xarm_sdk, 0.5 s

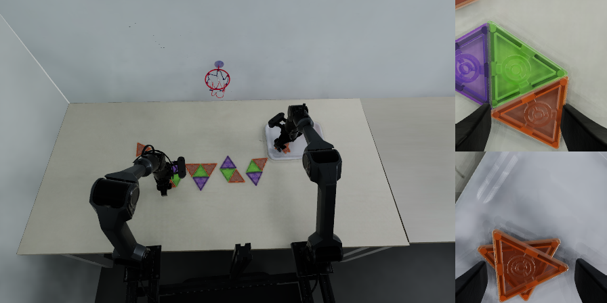R 474 -267 23, 0 0 -100, 64 -77 0, 76. L 309 242 18, 11 1 -99, -98 -14 -11, 59. Camera -126 21 1024, 49 -3 -87, -2 -100 2
right.set_servo_cartesian([474.0, -266.7, 23.1, 179.8, 0.0, 39.5])
right.set_gripper_position(645)
left.set_servo_cartesian([308.8, 242.0, 18.1, -173.5, -0.2, -82.1])
left.set_gripper_position(502)

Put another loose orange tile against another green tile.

right.set_servo_cartesian([474.0, -266.8, 23.2, 179.8, 0.0, 39.5])
right.set_gripper_position(408)
left.set_servo_cartesian([308.5, 240.1, 16.4, -173.5, -0.2, -82.0])
left.set_gripper_position(615)
